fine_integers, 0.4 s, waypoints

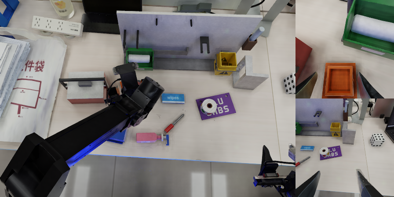R 234 -296 208, 86 7 -50, 8 -100 1, 62. L 444 87 35, 67 25 -70, 34 -94 -1, 66. Camera 162 13 759, 31 1 -95, 5 -100 1
23393,-29644,20751,-26885,-1109,-15527,6179,44437,8713,3453,-27342,-4730,-11385,6582

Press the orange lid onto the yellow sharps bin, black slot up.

23389,-29649,20752,-26887,-1106,-15528,6245,44458,8450,3215,-27513,-4670,-11368,6574
